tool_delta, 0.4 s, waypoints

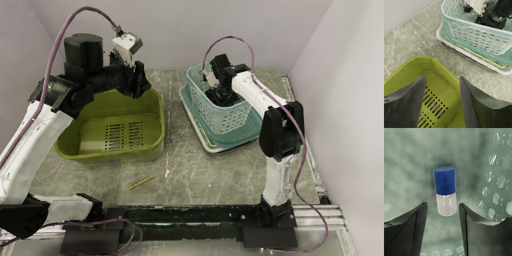R 161 737 541, -2 95 32, 80 -17 57, 43. L -130 485 452, 56 42 71, 79 -1 -62, 45. Camera 853, 3 86 51, 100 -4 0

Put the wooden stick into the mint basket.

R533523306500535498501 L500500500500500500499
